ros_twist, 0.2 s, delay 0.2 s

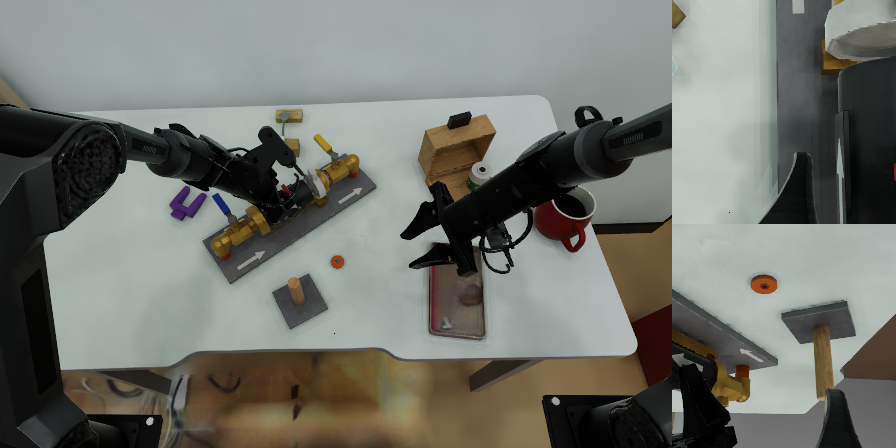R 261 -108 151, -9 66 -74, -99 -14 0, 45. L 415 109 76, 28 -40 -87, -82 -57 0, 70. Camera -10 0 728, 48 2 -87, -3 -100 -3

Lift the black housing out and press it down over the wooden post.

right_twist: {linear: {x: 0.000, y: 0.000, z: 0.000}, angular: {x: 0.00, y: 0.00, z: 0.00}}
right_gripper: {position: 0.045}
left_twist: {linear: {x: 0.002, y: 0.001, z: 0.003}, angular: {x: 0.00, y: 0.00, z: 0.00}}
left_gripper: {position: 0.072}
